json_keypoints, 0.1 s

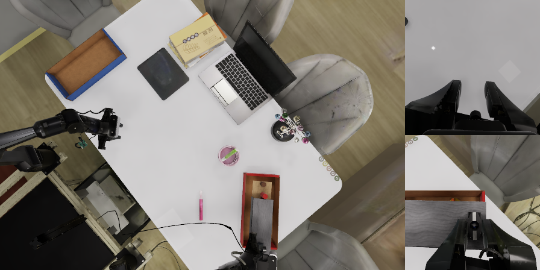R 472 -539 168, 42 -35 -83, -67 -74 -3, 19. L 331 158 88, 27 -30 -92, -75 -66 0, 32. Camera 533 -142 1063, 6 7 -100, 77 -64 0
{"right": {"points": [421.3, -496.3, 267.8, 485.4, -524.4, 168.4, 459.1, -553.3, 167.3]}, "left": {"points": [298.8, 193.2, 198.4, 311.1, 140.2, 88.3, 350.2, 174.9, 88.4]}}

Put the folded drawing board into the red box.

{"right": {"points": [426.5, -493.5, 260.1, 480.6, -526.0, 157.5, 467.1, -540.8, 157.0]}, "left": {"points": [298.8, 193.1, 198.5, 311.0, 140.1, 88.4, 350.2, 174.9, 88.4]}}
